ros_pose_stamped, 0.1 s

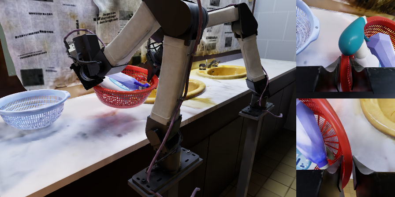R 339 49 152, 60 17 -78, -16 -93 -33, 18. L 406 302 166, 91 -31 -27, -20 -91 37, 16. Camera -296 663 367, 69 -65 -33, -69 -73 0
right_pose: {position: {x: 0.3392, y: 0.0489, z: 0.1519}, orientation: {x: -0.935, y: 0.131, z: -0.302, w: 0.135}}
right_gripper: {position: 0.0177}
left_pose: {position: {x: 0.4060, y: 0.3019, z: 0.1662}, orientation: {x: 0.797, y: 0.026, z: 0.564, w: 0.215}}
left_gripper: {position: 0.0158}

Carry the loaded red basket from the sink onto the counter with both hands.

right_pose: {position: {x: 0.3552, y: 0.0922, z: 0.1431}, orientation: {x: -0.919, y: 0.152, z: -0.323, w: 0.168}}
right_gripper: {position: 0.0000}
left_pose: {position: {x: 0.4166, y: 0.3260, z: 0.1710}, orientation: {x: 0.754, y: -0.029, z: 0.619, w: 0.216}}
left_gripper: {position: 0.0000}
